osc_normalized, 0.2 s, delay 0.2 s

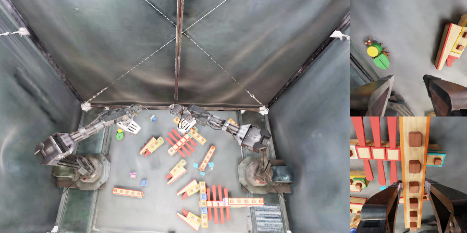R 220 -80 147, -7 -4 -100, 74 -67 -2, 31. L 194 261 147, -2 1 -100, -49 -87 0, 46. Camera -220 17 1235, 43 -1 -90, 2 -100 2

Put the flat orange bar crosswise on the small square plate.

[-0.088, 0.120, -0.005, -0.011, 0.002, -0.012, 1.00, 0.000, 0.002, -0.052, 0.000, 0.008, 0.001, -0.37]
